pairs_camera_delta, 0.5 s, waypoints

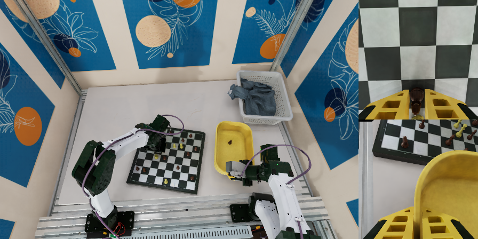R 214 226 866, -70 19 69, 9 -93 34, 5. L -104 137 1002, 6 34 94, 98 14 -11, 11. Camera 954, -2 -55 -83

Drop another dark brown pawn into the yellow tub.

R: position x=+0 y=+0 z=+0 rotation rx=+0.1 ry=+0.0 rz=+0.0 grip=-5 | L: position x=+5 y=-42 z=-65 rotation rx=+8.4 ry=+8.1 rz=+2.3 grip=-11
